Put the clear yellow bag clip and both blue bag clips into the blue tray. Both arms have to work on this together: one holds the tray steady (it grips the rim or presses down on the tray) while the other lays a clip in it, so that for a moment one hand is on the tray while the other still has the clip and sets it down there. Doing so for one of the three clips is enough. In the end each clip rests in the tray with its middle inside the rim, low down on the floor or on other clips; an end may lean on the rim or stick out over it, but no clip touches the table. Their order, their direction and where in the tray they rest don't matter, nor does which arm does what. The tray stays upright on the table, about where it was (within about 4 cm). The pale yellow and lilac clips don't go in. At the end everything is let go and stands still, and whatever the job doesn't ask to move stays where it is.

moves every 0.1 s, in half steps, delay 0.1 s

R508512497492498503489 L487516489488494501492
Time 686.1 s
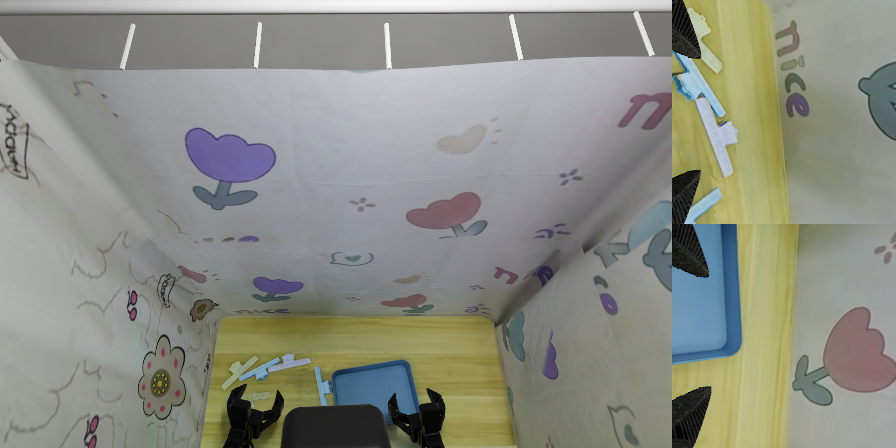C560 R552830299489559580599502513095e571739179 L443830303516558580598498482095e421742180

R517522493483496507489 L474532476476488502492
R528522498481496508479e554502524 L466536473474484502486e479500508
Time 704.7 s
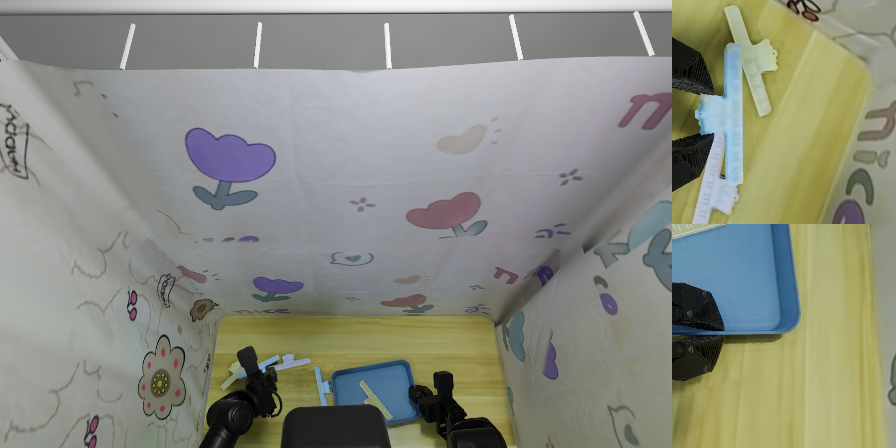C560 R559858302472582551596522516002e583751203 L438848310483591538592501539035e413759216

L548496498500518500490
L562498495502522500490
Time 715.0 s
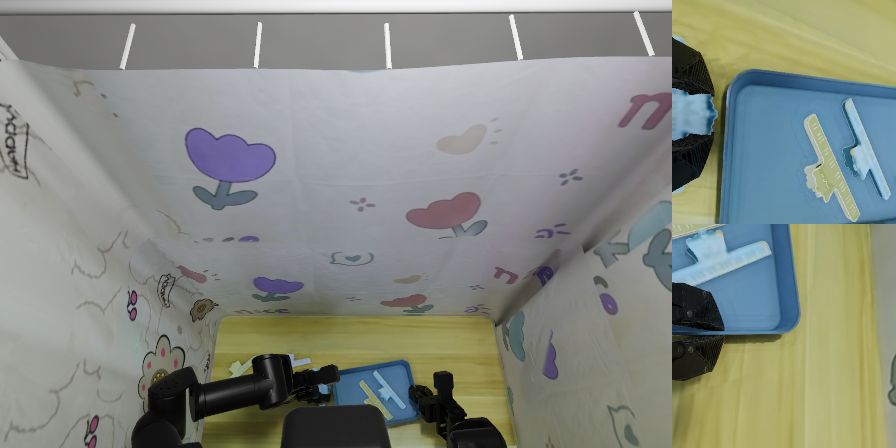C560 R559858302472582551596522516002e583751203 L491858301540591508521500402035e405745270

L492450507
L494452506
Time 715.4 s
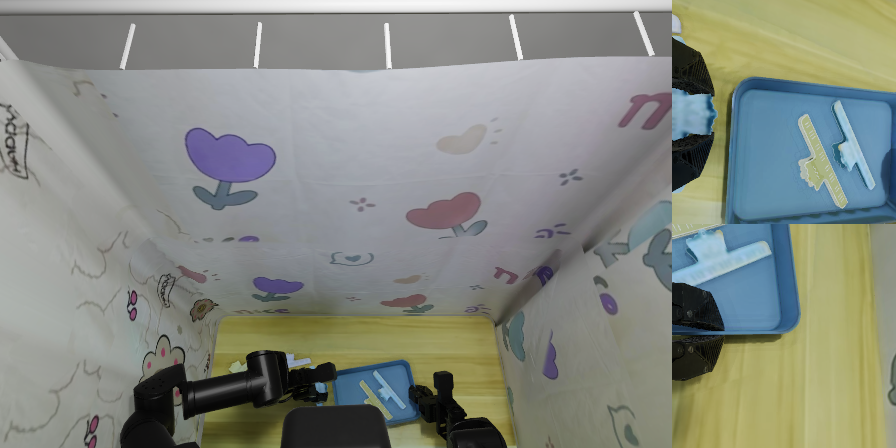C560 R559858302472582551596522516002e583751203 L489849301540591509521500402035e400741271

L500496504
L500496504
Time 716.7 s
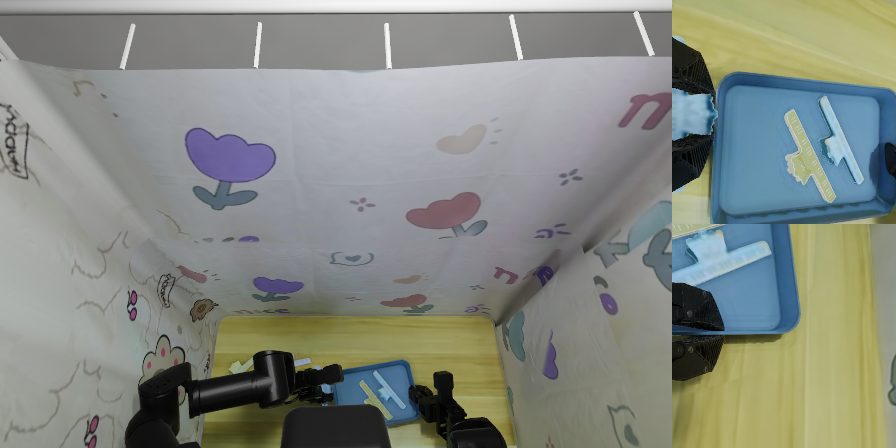C560 R559858302472582551596522516002e583751203 L495847300540591509520501402035e403742272

L554502472500504500490
L564498465
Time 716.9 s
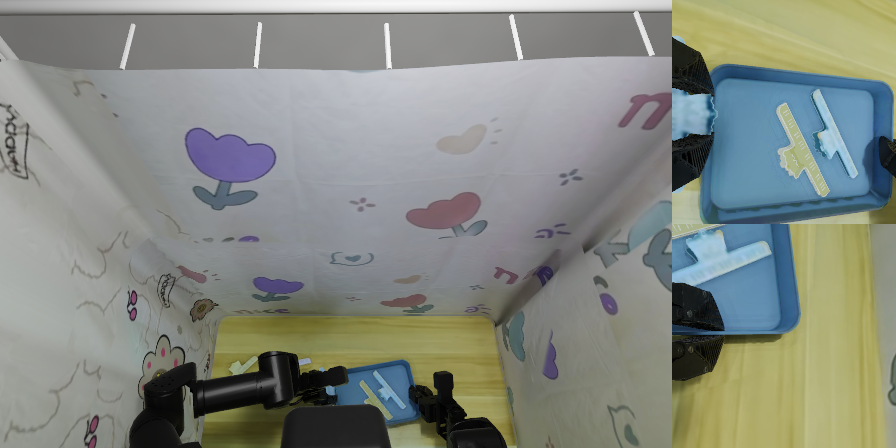C560 R559858302472582551596522516002e583751203 L499847298540591509519501402035e406744272

L544520473498504500490
L533536479
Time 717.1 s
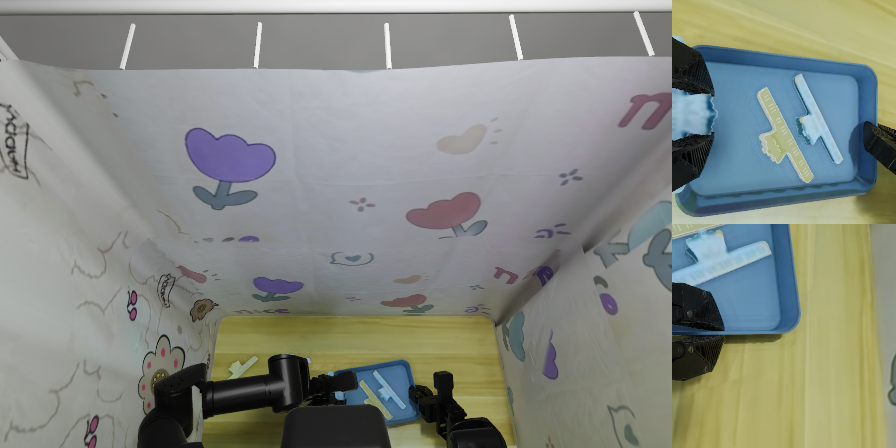C560 R559858302472582551596522516002e583751203 L505847295541591508517501402035e410746272

L528538478498504500490
L519526483
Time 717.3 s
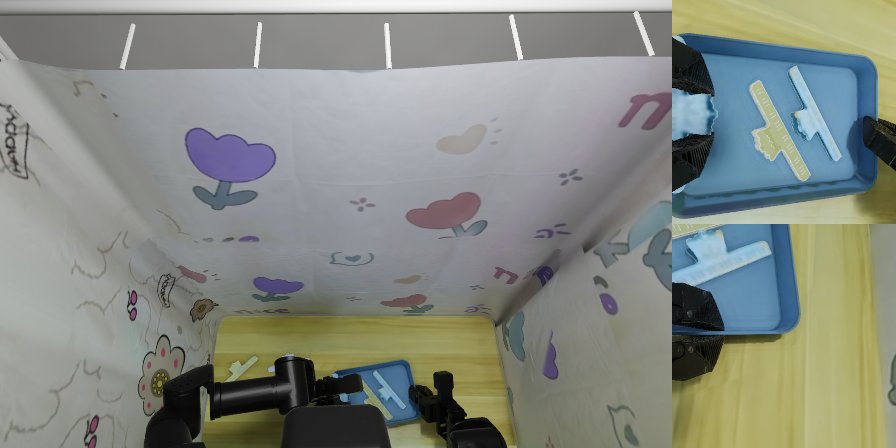C560 R559858302472582551596522516002e583751203 L508851294541591508516501401035e413748272

L507524489
L504526494
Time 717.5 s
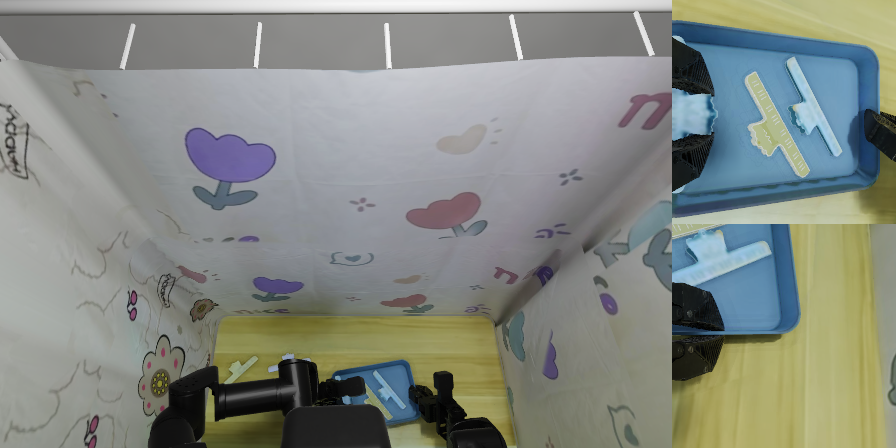C560 R559858302472582551596522516002e583751203 L509853293541591507516501401035e415749272

L501526492
L503520492
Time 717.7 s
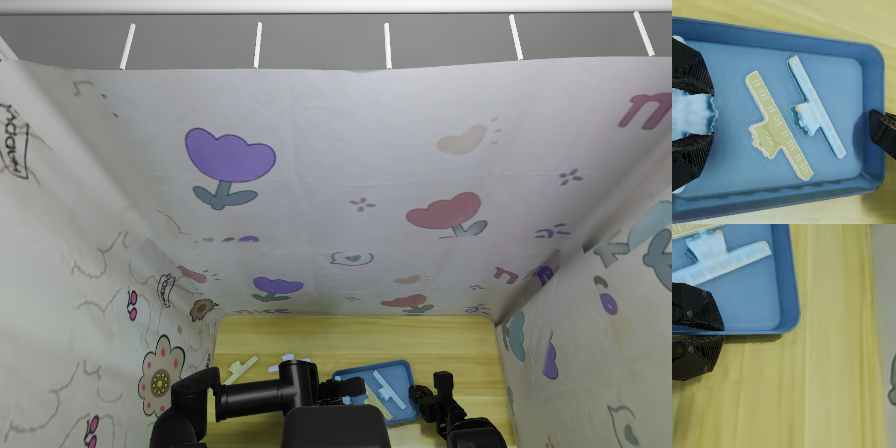C560 R559858302472582551596522516002e583751203 L509856293541591507516501401035e416750272

L501518492
L501512492
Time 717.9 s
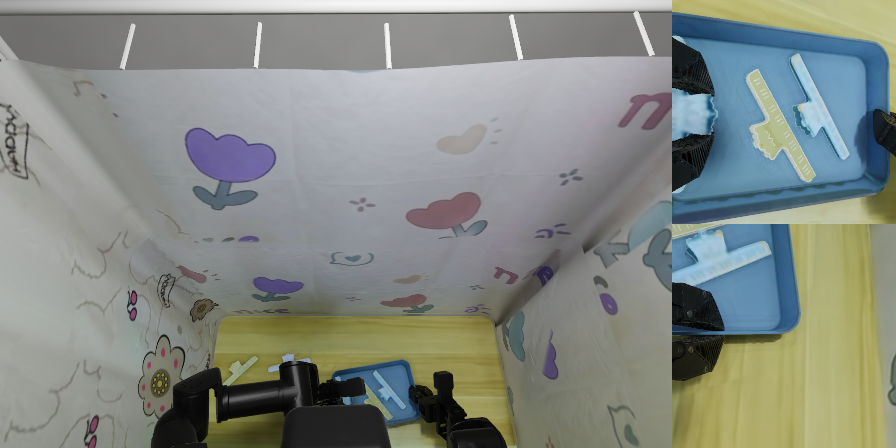C560 R559858302472582551596522516002e583751203 L509857293541591507516501401035e417750271

L502512494
L504514494
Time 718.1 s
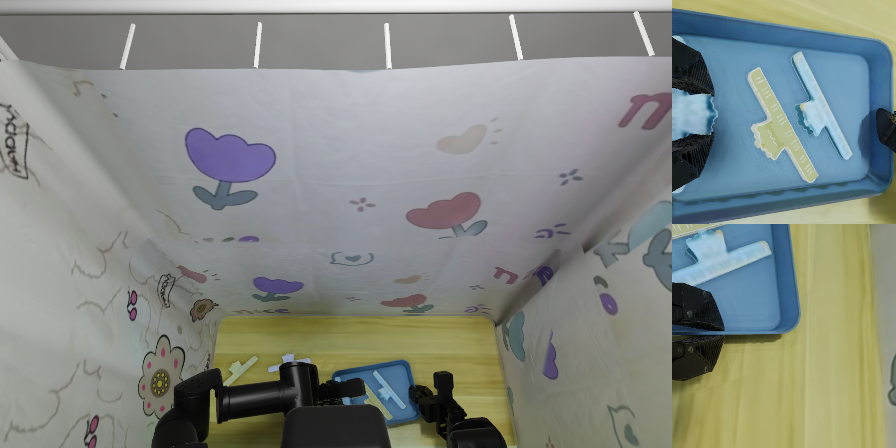C560 R559858302472582551596522516002e583751203 L509858293541591507516501401035e417750271

L502516494
L501512492
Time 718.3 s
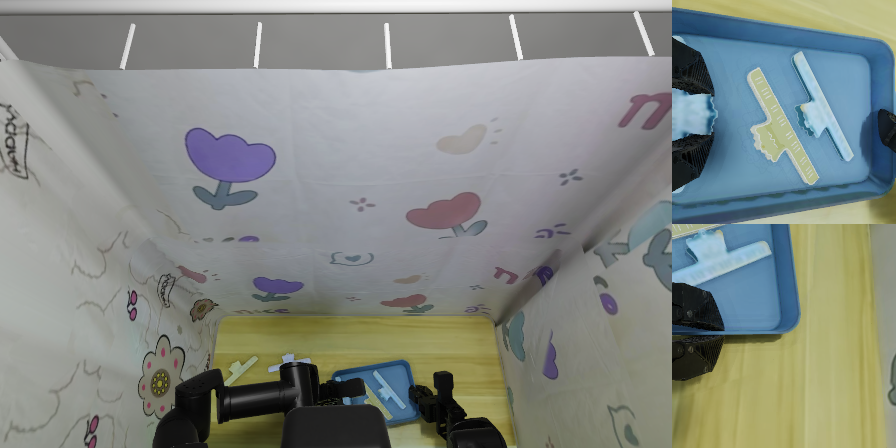C560 R559858302472582551596522516002e583751203 L509860293541591507516501401035e418751271

L502506494e501508490
L499506492
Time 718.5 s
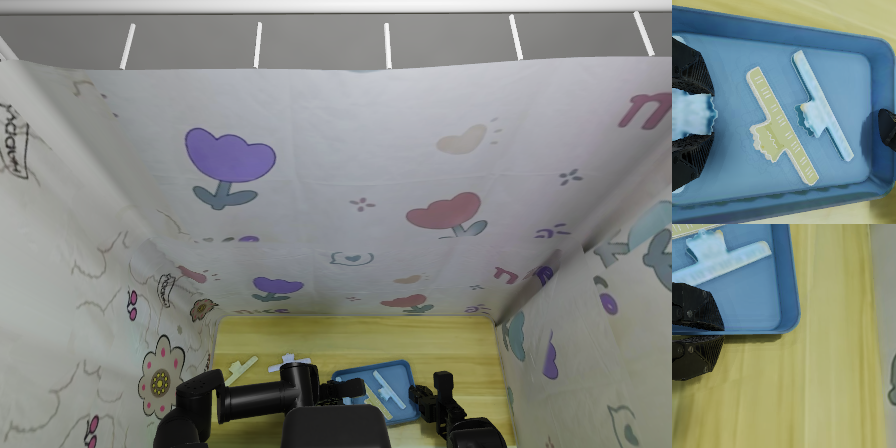C560 R559858302472582551596522516002e583751203 L510860293541591507515501401035e418751271

L497506492
L497506492
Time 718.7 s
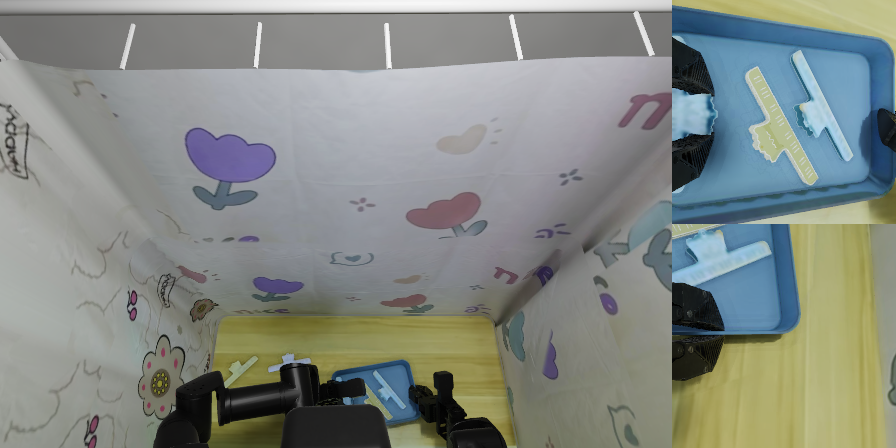C560 R559858302472582551596522516002e583751203 L510860293542591507515501401035e418751270

L497506492
L497506492
L497506492
L497506492
L497506492
L497506492
L497506492
L497506492
R500500500500500500520 L497504492498500500516
R500500500500500500520 L497506492498500500516
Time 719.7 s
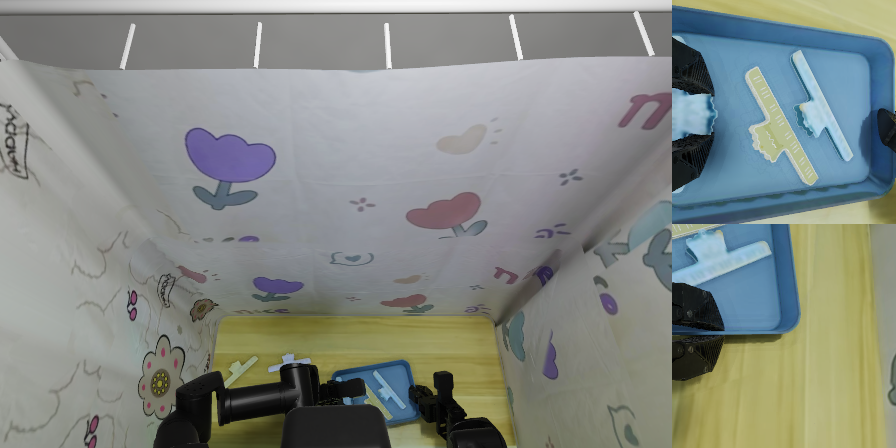C560 R559858302472582551596522516003e583751203 L510860293542591507516501401036e418751270

R500500500500500500517 L497504492500500500515
R500500500500500500507 L500502496500500500507
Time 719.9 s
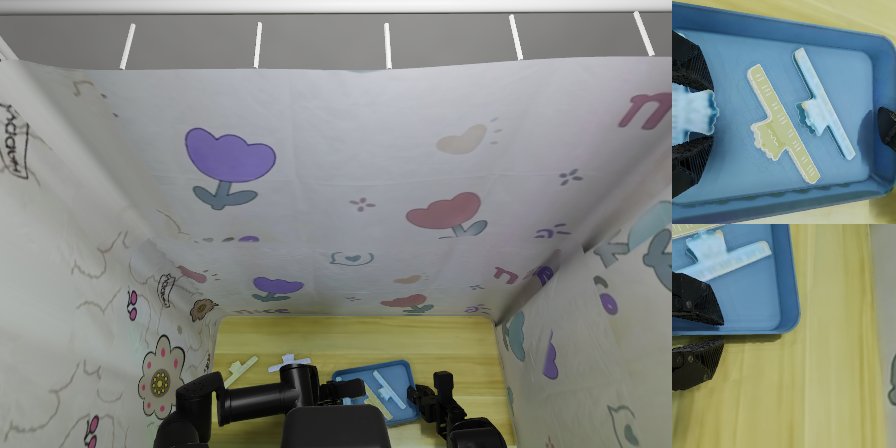C560 R559858302472582551596522516017e583751203 L510861292541591507516500401046e418752269

hold
hold
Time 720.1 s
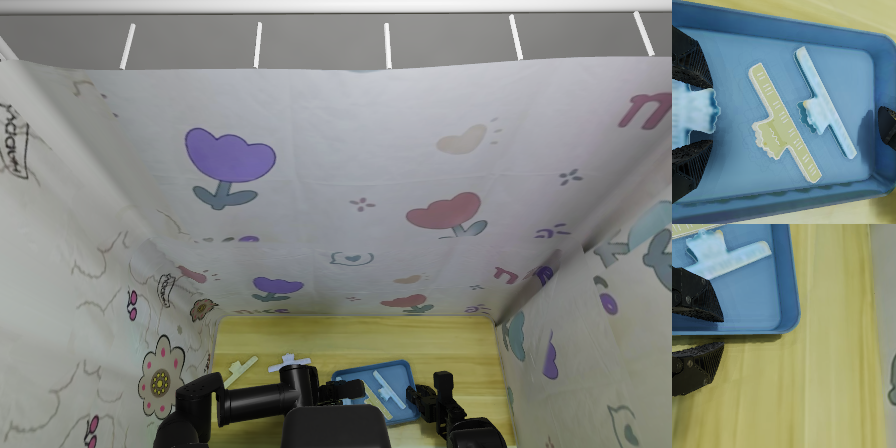C560 R559858302472582551596522516021e583751203 L509861292541591507516500401050e418752269

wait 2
R507484489 L490474499
R513468481 L478448496
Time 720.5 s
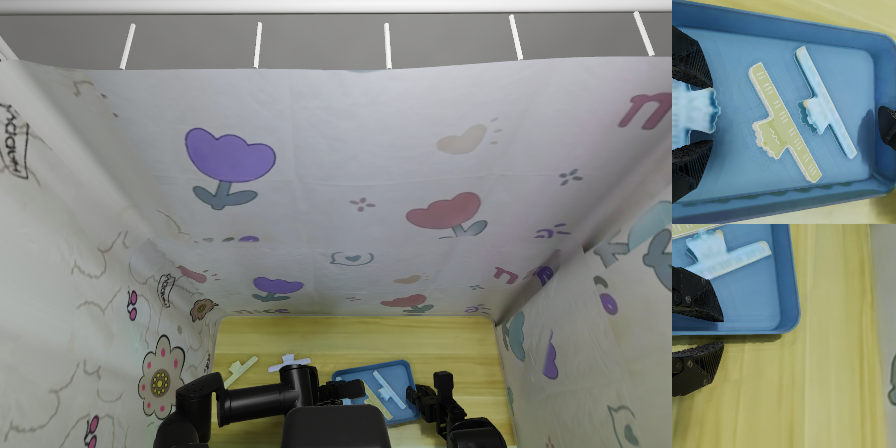C560 R559857301472582551596523517021e584751202 L509860291541591506515500401050e417751269

R520452470 L460424503
R521444466 L452410504
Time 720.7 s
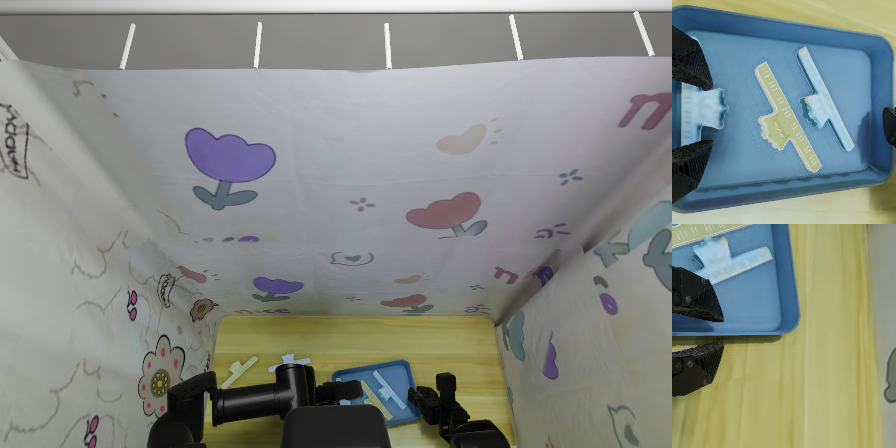C560 R560853299472581551596523517021e585748199 L506854290541591506515499401050e412749269

R519438466500500498537 L436412503502500500523
R518436471500500498537 L426418504502500500523
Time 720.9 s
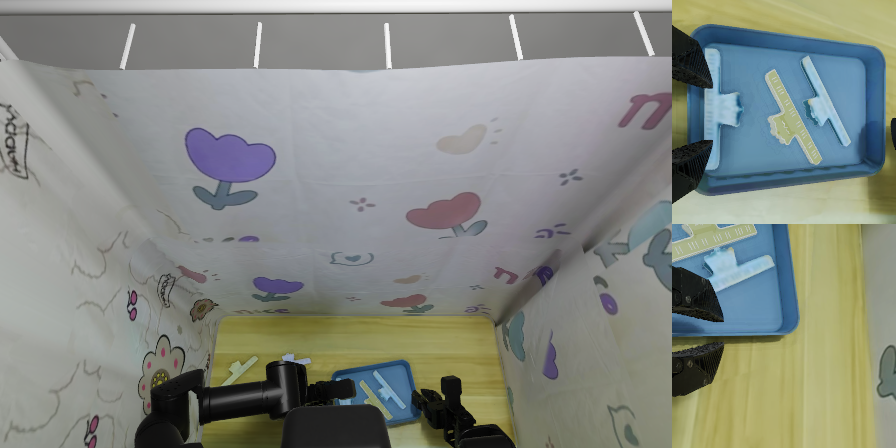C560 R562848296472582551596523516025e587745195 L501846290541591506515499401053e405745269

R512442477500500500540 L428436504502500500539
R511450483500500500540 L438448503502500500528
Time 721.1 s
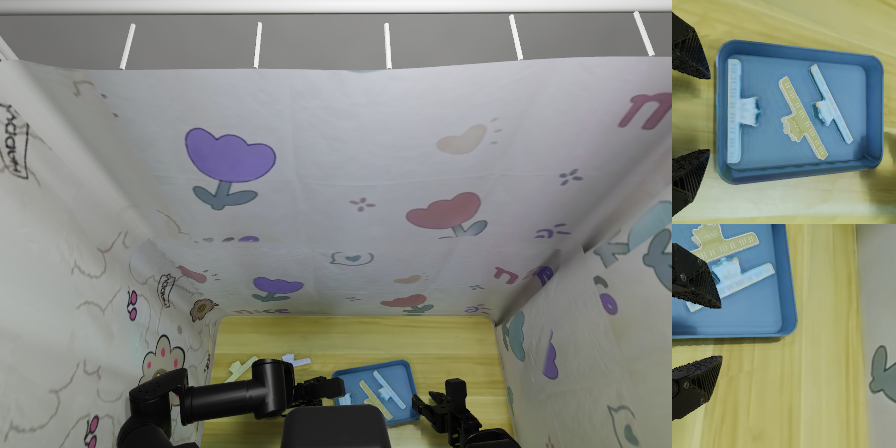C560 R563841294472582551596523516052e589741191 L493838289541591506515499401071e397740268

R507472491500500500537 L466472503502500500519e467480483
R504490498500500498525 L488488505502500500508e489498489
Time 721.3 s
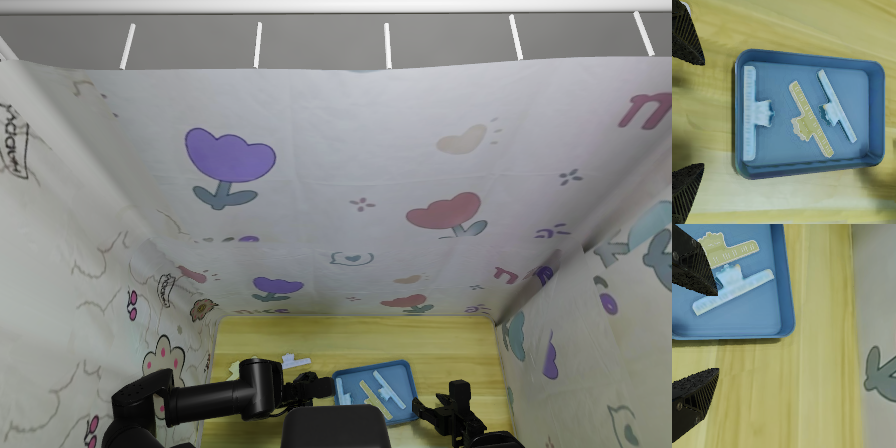C560 R564837292472581551596523516075e589739189 L488834289541591506515500401090e392737267

R502498498500500500513
hold
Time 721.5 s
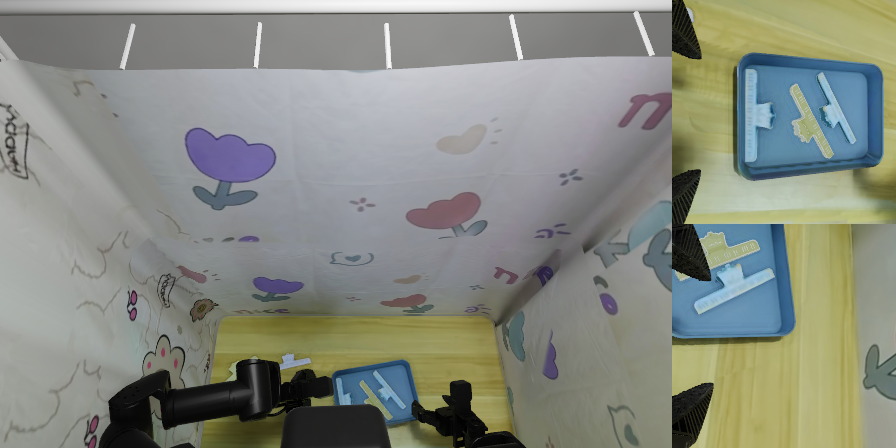C560 R565836292473582551596522516092e590738189 L488833289542591506515500401095e391737266

L498500504
hold
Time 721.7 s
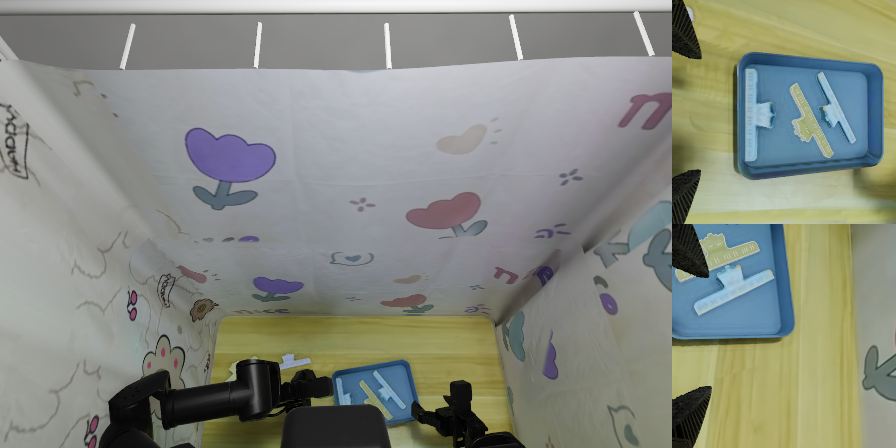C560 R565836292472582551596522516094e590738188 L488833289542591506515500401095e391737266

hold
hold
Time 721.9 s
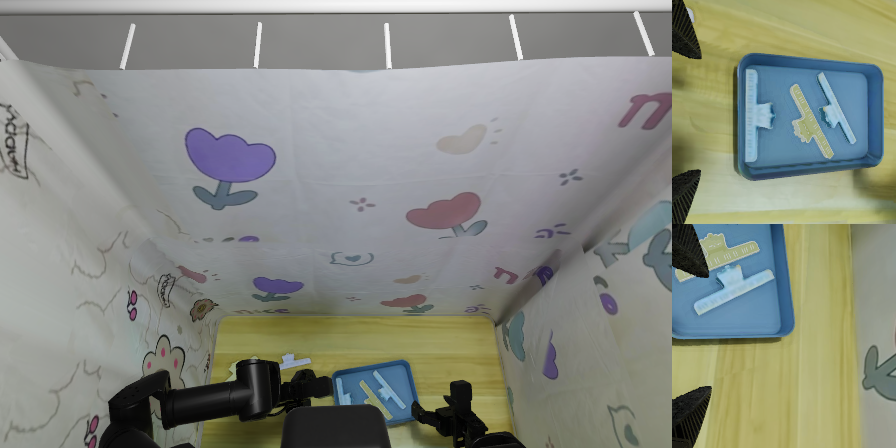C560 R565836292472582551596522516094e590738188 L487833290541591506515500401095e391737266

hold
hold
